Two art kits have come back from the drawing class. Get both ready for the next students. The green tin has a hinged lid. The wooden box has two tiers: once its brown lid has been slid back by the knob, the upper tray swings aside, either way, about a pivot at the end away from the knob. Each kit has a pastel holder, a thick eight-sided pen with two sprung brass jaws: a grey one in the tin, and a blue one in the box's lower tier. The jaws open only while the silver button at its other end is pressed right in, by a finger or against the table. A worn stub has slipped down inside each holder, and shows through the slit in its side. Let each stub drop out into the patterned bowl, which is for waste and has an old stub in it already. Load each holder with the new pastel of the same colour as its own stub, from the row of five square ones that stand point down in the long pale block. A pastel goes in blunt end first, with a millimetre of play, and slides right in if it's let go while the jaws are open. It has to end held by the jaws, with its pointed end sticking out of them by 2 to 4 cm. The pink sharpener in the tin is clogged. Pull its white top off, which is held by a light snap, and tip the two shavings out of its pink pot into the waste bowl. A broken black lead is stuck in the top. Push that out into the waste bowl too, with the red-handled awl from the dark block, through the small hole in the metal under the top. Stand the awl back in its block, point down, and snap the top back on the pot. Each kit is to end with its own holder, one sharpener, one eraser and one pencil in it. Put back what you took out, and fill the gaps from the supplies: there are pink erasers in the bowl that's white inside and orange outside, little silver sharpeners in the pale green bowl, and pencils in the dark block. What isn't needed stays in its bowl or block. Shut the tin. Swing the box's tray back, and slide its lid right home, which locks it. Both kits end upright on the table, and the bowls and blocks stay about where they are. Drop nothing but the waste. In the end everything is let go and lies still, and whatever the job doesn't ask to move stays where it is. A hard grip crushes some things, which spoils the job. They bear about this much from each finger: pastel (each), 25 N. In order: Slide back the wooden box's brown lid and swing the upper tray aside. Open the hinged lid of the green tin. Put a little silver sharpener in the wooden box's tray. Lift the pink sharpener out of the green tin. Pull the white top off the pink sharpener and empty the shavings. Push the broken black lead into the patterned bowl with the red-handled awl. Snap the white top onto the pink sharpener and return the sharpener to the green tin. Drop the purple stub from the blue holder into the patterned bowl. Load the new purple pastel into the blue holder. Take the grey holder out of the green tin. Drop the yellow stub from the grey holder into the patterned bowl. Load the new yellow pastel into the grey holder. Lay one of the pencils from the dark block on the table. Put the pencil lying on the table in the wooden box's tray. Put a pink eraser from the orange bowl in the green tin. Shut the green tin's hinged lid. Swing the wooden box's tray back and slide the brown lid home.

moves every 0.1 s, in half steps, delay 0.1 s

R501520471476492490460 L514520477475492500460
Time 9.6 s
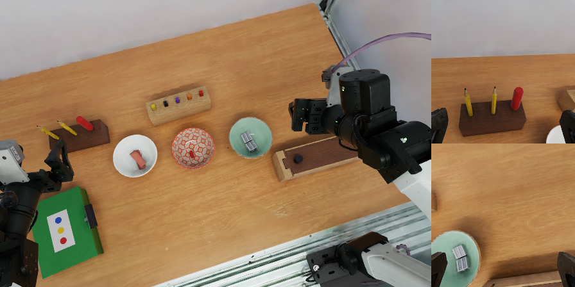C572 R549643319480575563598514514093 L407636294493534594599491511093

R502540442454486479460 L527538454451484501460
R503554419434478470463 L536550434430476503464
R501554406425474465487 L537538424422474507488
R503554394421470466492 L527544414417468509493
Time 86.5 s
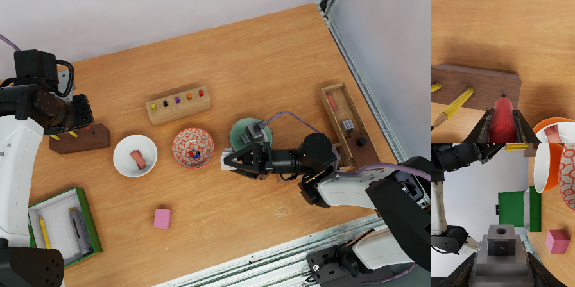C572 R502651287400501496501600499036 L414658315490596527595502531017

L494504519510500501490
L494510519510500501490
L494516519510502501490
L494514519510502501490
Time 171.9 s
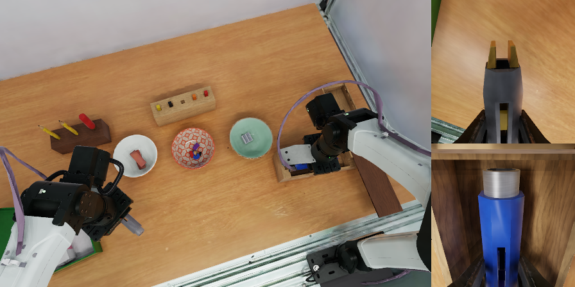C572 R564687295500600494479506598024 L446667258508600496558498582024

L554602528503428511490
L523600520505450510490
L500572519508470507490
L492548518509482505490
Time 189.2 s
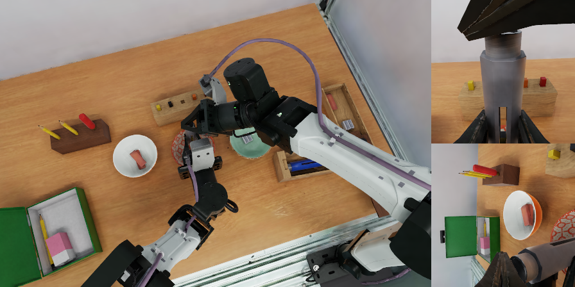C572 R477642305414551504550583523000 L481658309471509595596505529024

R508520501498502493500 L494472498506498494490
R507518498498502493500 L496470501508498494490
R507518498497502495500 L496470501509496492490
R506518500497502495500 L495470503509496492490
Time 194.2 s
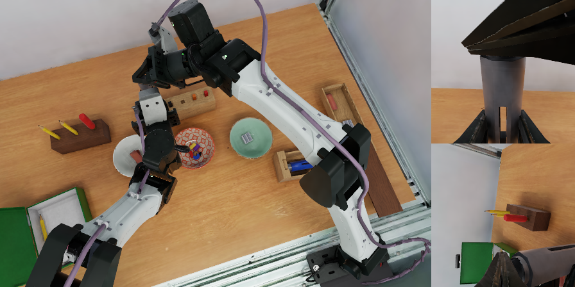C572 R451631328411545501543586528000 L455646332467506594595500533024

R521566519490512480500 L513540517496508501490
R521566519488512479500 L512538514494506500490
R517564514487510481500 L510536507493504502490
R515554507488506484500 L505528504493504502490
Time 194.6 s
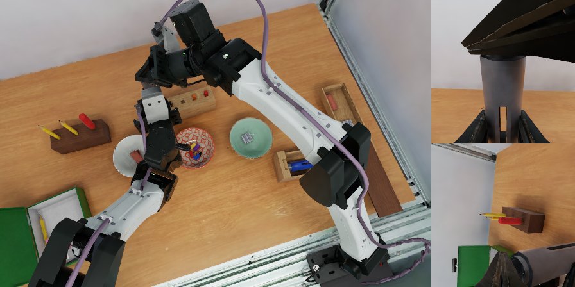C572 R452634330412547504546585526000 L456648334469506595595500531024

R511540504492506487500 L502512501
R510530501493504489500
R510528501492504491500
R508528501492502491500
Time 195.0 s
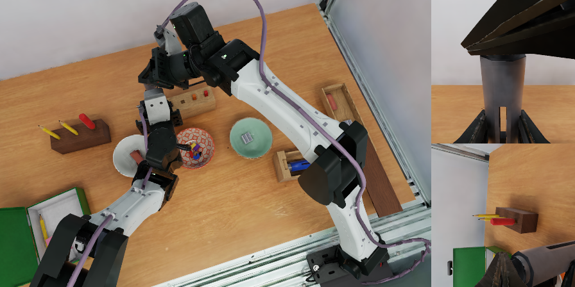C572 R453636331413549504549584525000 L457651334471507595596501529024

R508528501492502491500
R508528501492502491500
R508526501492502491500
R509528499492502491500
R509526499492502491500
R509526499492502491500
R509526499492502491500
R509526499492502491500
R509526499492502491500
R509530497492502491500 L499504496
R509534497492502491500 L500508494
R508538494492502491500 L501512492
R509540492494502492500 L499514489
R509542492494502492500 L501516492
R508540494496504492500 L500512494
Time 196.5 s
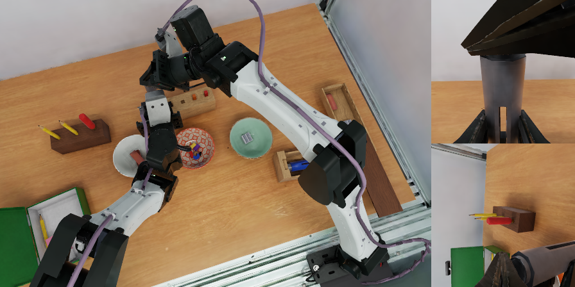C572 R453639331414550504549584524000 L457654333472510595596503528024

R508532494496504492500 L499506497507496498490
R508534494494504492500 L499508497509496497490
R508538494492504491500 L501510498509496497490
R510536495492504491500 L501510498509496497490
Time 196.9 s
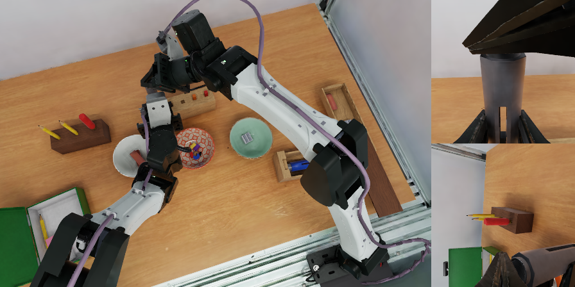C572 R453641331413549504549584525000 L457656333472512595596503528024

R509532492492502491500 L499504497509496497490
R509524492492502491500 L499498497511496497490
R509522492492502491500 L499496497511496497490
R509522490492502491500 L499496497511496497490
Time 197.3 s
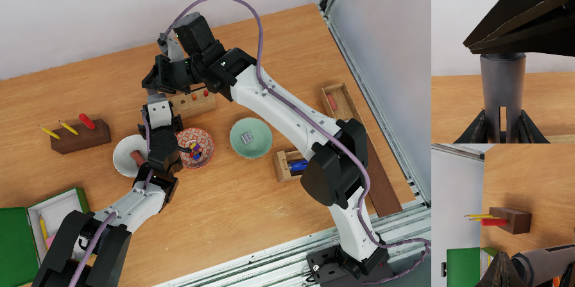C572 R453642331413549504549584524000 L457657333472512595596504528024

R507522490492502491500 L497496497511496497490
R506522489492502491500 L495496496509496497490
R503522490492502491500 L494496494507496498490
R503522490492502491500 L494496494505496497490
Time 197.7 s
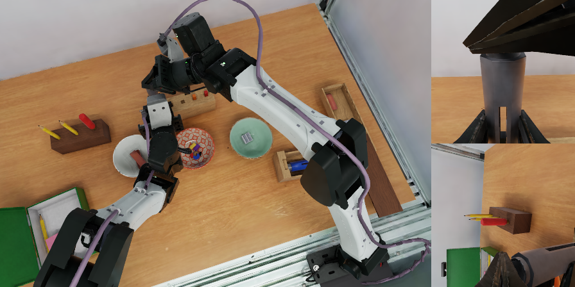C572 R453642331413549504549584524000 L457657333472510595596502528024

R503522490492504491500 L492496493
R501522492492504491500 L491496495
R502522492492504491500 L491496495
R506522496492504491500 L491496495
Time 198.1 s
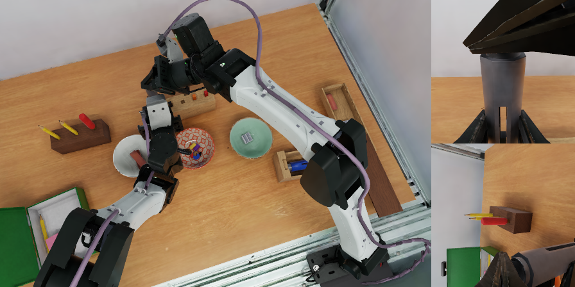C572 R453642330413549504549584525000 L457657333471509595596502529024

R505522497492504491500 L493496496
R505522497492504491500 L493496496
R506522496492504491500 L493496496
R506520496494504492500 L493496496
R506520496494504492500 L494496498
R505520497494504492500 L496496499
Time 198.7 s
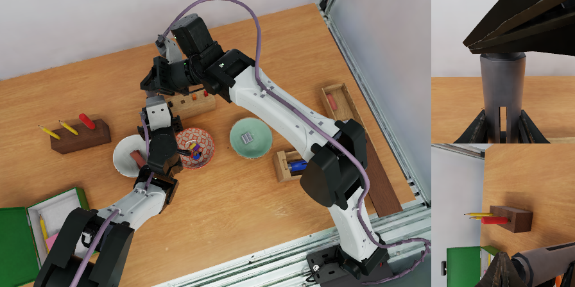C572 R452642330413549504549584525000 L456657333471509595596501529024

R505520497494504492500 L496496499
R505522497492504491500 L496496499
R505522497494504492500 L496496499
R505520497494504492500 L496496499
R505520497494504492500 L496496499
R505520497494504492500 L496496499
R505520497494504492500 L498496499
R507520498494504492500 L497496501
R507520498494504492500 L497496501
R506524500494504492500 L497500501
R506528500494504492500 L497504501
R506530500494504492500 L497508501
R508534502494504492500 L499512504
R506534500494504492500 L499512504
R506534500494504492500 L499510504
R506532502494504492500 L499512504
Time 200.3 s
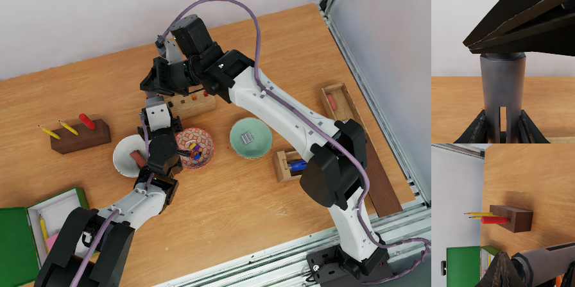C572 R452643329413549503549584525000 L456657332471508595596501529024

R506530502494504492500 L498512506
R505530504494504492500 L496512505
R504530506494504492500 L498514508
R506530506494504492500 L498514508
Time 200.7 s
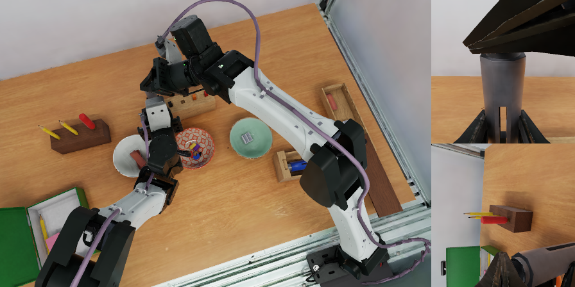C572 R452643329413549503549584525000 L456658332471508595596500529024

R506528506494504492500 L498514508
R506528506494504492500 L498514508
R506528506494504492500 L498514508
R506528506494506492500 L498512506
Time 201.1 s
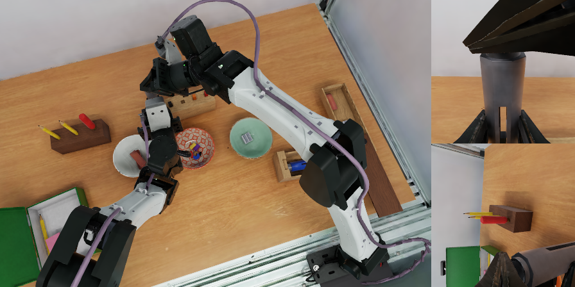C572 R452643329413550503549584525000 L456658333471507595596500529024

R508528507494506492500 L498512506
R508526507494506492500 L498512506
R508524507494504492500 L498508506
R507522504494504494500 L499508504
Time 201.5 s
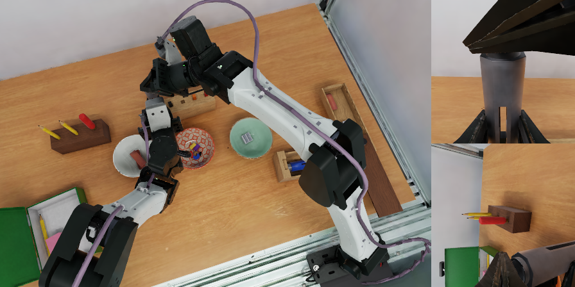C572 R452644330414550504549583525000 L456659333471506595596499530024

R508518502494504494500 L499504502
R508518502494504494500 L499504502
R508518502494504494500 L499504502
R508518502494504494500 L499504502
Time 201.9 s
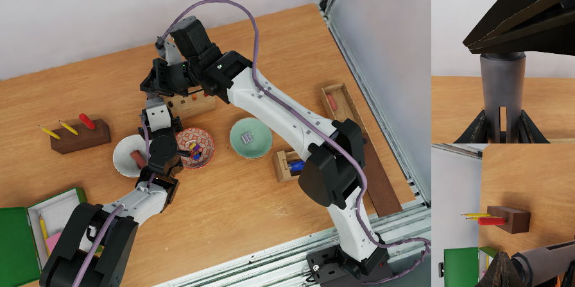C572 R452644330414550504550583525000 L456659333470507595596499530024

R508518501494502494500 L500504500
R508518501494502494500 L500504500
R506518500494502494500
R506518500494502494500
R508518501494502494500 L500504500
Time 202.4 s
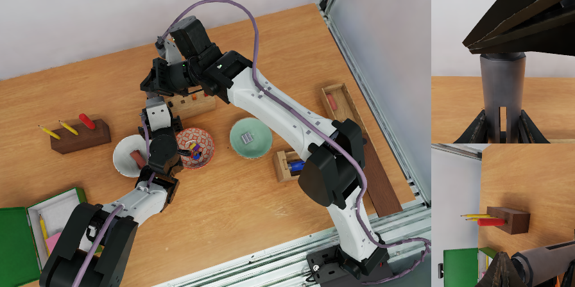C572 R452644330414550504550583525000 L456659333470507595595500530024

R508518501494502494500 L501504498
R506516500494502494500 L501510498
R506512500494502494500 L504514495
R506510500494502494500 L503514497
R506508500493502496500 L503514497
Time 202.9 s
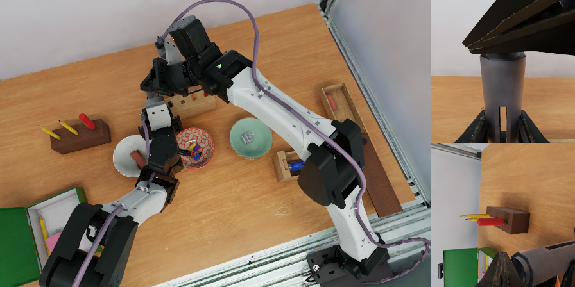C572 R452644330414551504550583524000 L456659333470507595595500530024

R504504499495502496500 L503514497
R504502499495502496500 L503514497
R504500499495502496500 L503514497
R504496499495502496500 L503514497
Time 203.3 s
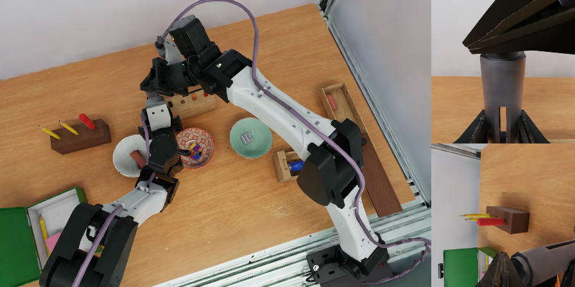C572 R452644330414551504551583524000 L456659333470507595595500530024

R503494499495502496500 L503514497
R503490499 L503514497
R503488499 L503512497
R503484499 L503512497
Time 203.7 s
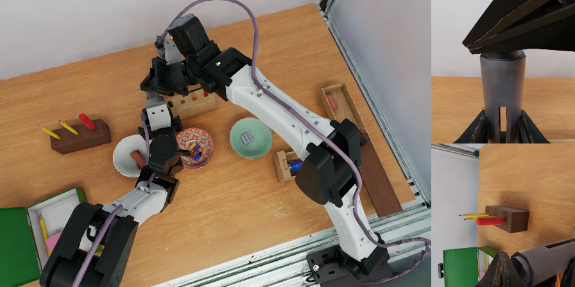C572 R452644330415553503552582523000 L456659333470507595595500530024

R500478500 L501512496
R500470500 L501512496
R500464500 L501512496
R500456500 L501512496
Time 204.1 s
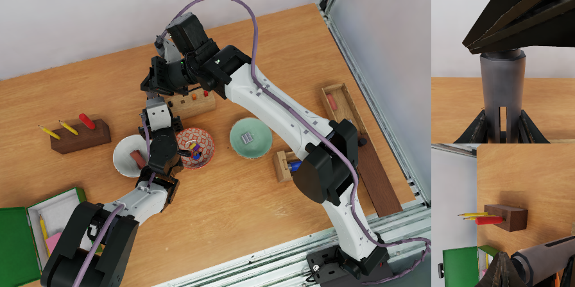C572 R452644330416554502553582521000 L456659333470506595595500530024

R500450500 L501512496
R500444500503502505500 L501512496
R500446500504502508500 L501512496
R497446501506500508500 L501508496
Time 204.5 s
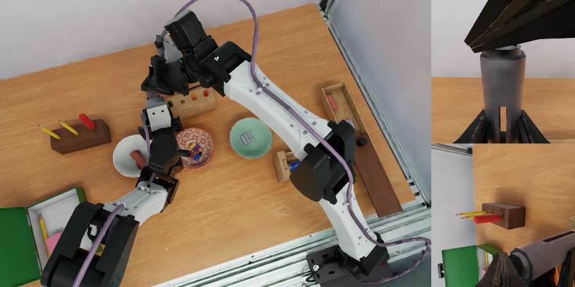C572 R453644330418557502556581519000 L456659333470506595595500530024

R495448503507500511500 L501506498
R495448503507500511500 L501502498
R495448503507500511500 L501500498
R495448503507500511500 L501496498
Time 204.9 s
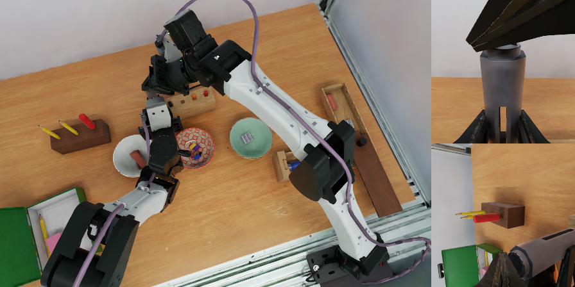C572 R453644330418558502557580518000 L456659333470506595595500530024

R495448503507500511500 L501494498
R495452503507500511500 L501494498
R492458504507500511500 L501494498
R495462503507500511500 L501494498
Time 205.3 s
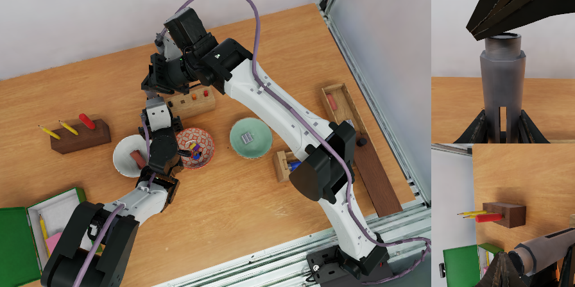C572 R453643330418557502557580518000 L456659333470506595595499530024

R493462502507500511500 L503494499
R495464503508498509500 L503494499
R495466503508498509500 L503494499
R496468501508498509500 L503494499
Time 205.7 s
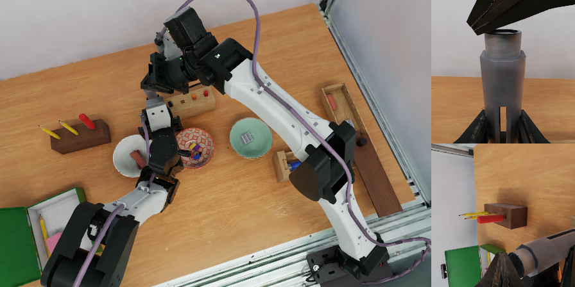C572 R453642330418557502556581518000 L456659333470506595595499530024

R496470499506498508500 L503496499
R496472499506498506500 L502496501
R497476497504498506500
R496482494503496505500
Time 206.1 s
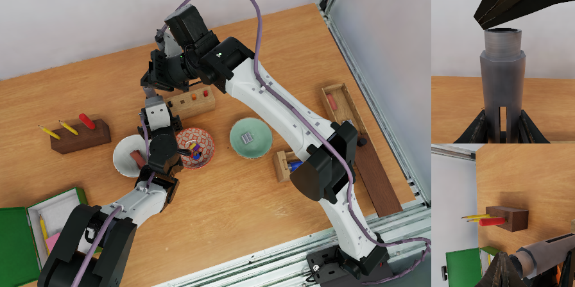C572 R453640331417556504556581519000 L456658333470507595595499530024

R494486492 L502504501
R494492492 L502504501
R496494492 L502504501
R496496492 L502504501
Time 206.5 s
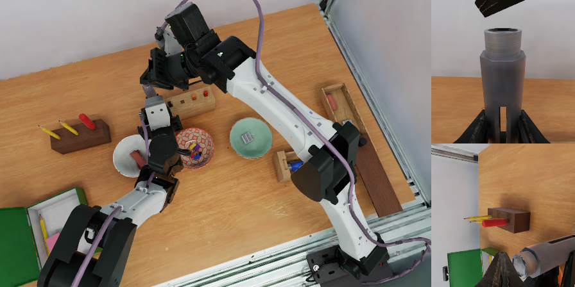C572 R453639331417555505555581520000 L456658333470507595595499531024

R497496495 L502504501
R497498495
hold
hold
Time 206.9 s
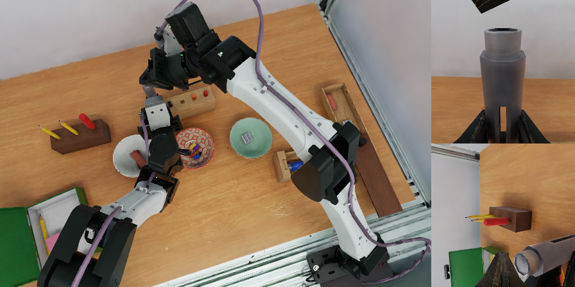C572 R453639331416554504554582520000 L456658333470507595595499531024

hold
hold
R508490502503498503500 L502496501
R514482502508496507500 L502488501
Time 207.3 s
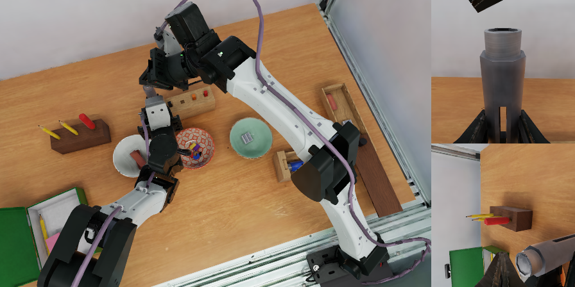C572 R453638331416554504554582520000 L456658333470507595595500530024

R516478503510494507500 L502482501
R516480503510494507500 L502478501
R515480507512492508500 L502474501
R513492504510492507500 L502470501
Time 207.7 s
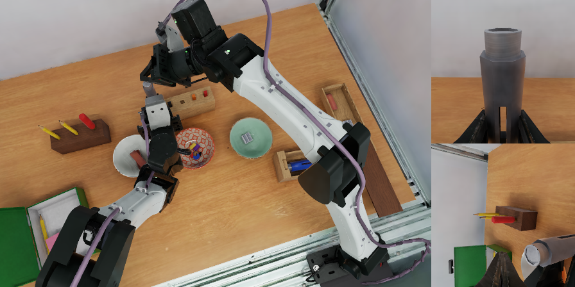C572 R455633331414550504550583525000 L456657333470508595595501530024

R514498502509492505500 L502470501
R514496502508492507500 L501468503
R514490502510492507500 L501466503
R516486501512490508500 L501466503
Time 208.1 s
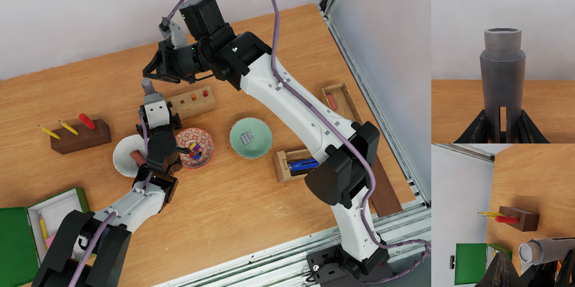C572 R457631331412547504546584530000 L456654333470508595595501530024

R518484502514490509500 L501462503
R518482502513490511500 L501458503
R522480503515488511500 L503454503
R524478504515488513500 L503450505
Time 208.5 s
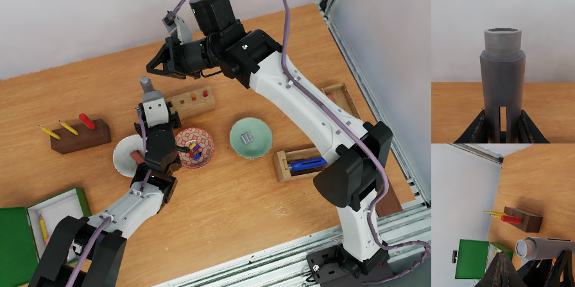C572 R460627332409542503540584536000 L456651333470508595595501530024

R522480505515488511500 L502446507
R520484502513488511500 L504442508
R511494499510490507500 L505440510
R503506497505492504500 L505442510
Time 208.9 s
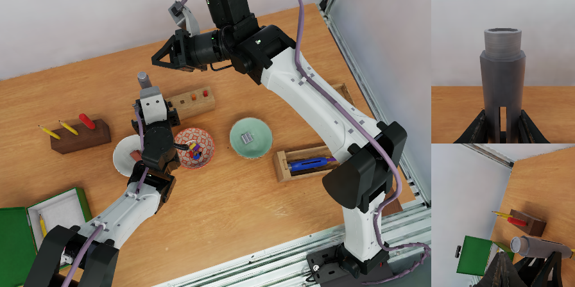C572 R464621333407536502533584544000 L456646332470509595595501530024

R499514497 L505456510
R499516497 L510468509
R498518499 L515476511
R498518499 L524478512503504497490
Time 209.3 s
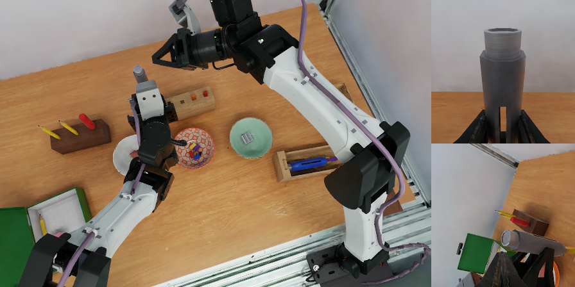C572 R464620332406534500530583546000 L455642333469508595595502531024

R497518501 L529478515505504497490
R499518502 L533482515506504496490
R499514502 L537488514505504497490
R499514502 L537500514503504497490
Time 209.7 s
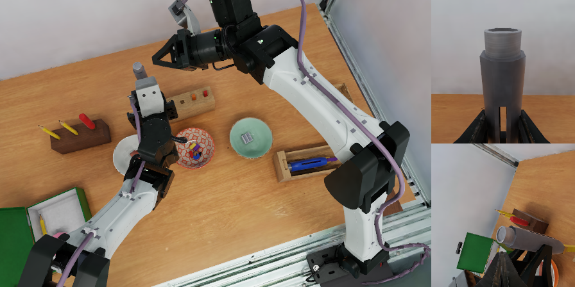C572 R464621332406534500530583547000 L454640334468507594595502532024

R497510501 L537508514
R499508502 L538514512501506498490
R499508502 L536518514499506497490
R499508502 L532520512499506497490
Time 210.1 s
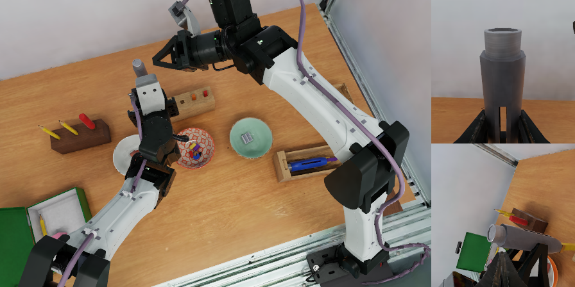C572 R464621332406535500530583547000 L455638334467506594594501533024

R497508501 L532520512499506497490
R497506501 L532520512499506497490
R499506502 L532520512499506497490
R499506502 L529520509499506497490
R499506502 L519514506
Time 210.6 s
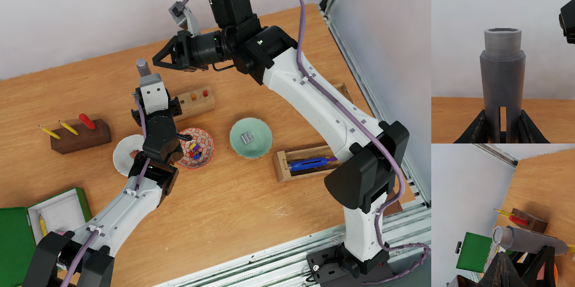C572 R464621332406535499530583547000 L458639335468506595595501532024

R499506502 L508502502
R499506502 L501494503
R499506502 L499494502
R497504501
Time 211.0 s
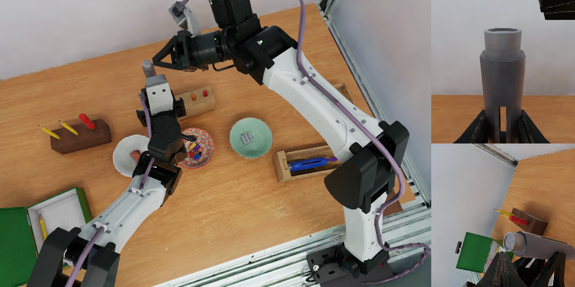C572 R464621332406535499530583547000 L459641336469507595595501531024

R497504501
R497504501
R499504502
hold
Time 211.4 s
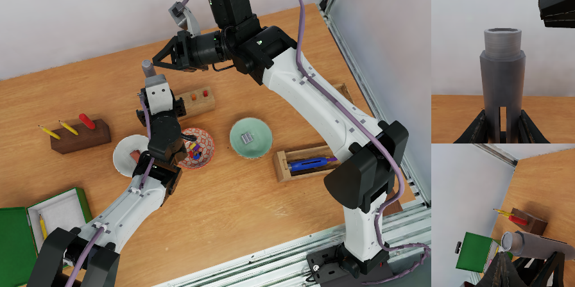C572 R464622332406535499531583546000 L459641336469507595595500531024

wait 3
R499502502 L499504497
R498508506 L497510495
R495512509 L498514493
R494516511 L497520491
R496512507 L496520492
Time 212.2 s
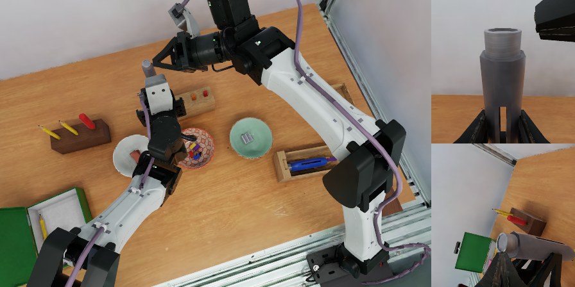C572 R463624333406535499531583546000 L459640336469507595595500531024

R498502506 L496520494
R499492502 L496520499
R499490502 L496522499
R501492503 L496522501
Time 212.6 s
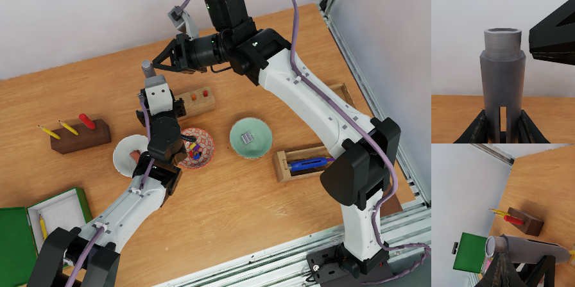C572 R463626333407536499531583545000 L459641336469506595595500531024

R499492502 L495520503
R500492500 L495522503
R502494501 L493524502
R500494500 L494526500
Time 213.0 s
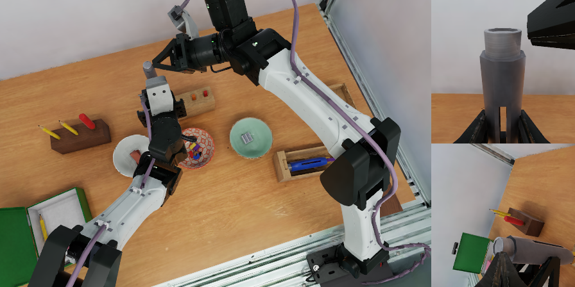C572 R463625333406535499531583546000 L460642336469507595595501531024

R502496501 L492524499
R502496501 L492520499
R502496501 L492518498
R501496498 L492516498
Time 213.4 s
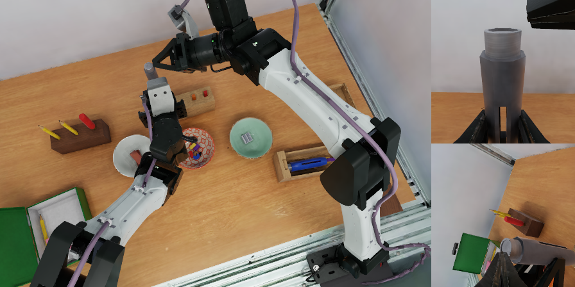C572 R463625334406535499531583546000 L460644336470507595595500530024

R501496498 L490516497
R501496498 L490516497
R501496498 L490516497
R501496498 L492518498
